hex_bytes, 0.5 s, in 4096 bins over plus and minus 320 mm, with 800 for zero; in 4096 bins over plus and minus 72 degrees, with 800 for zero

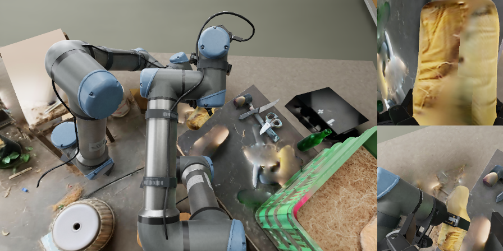R 148 679 522, 15 89 44, 95 -1 -30, 87. L 181 985 479, 48 73 -49, -59 68 43, 80. Camera 1086, 9 92 38, 99 -10 0

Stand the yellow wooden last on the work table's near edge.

80080080080080080001C8EC71394784D8659228C9
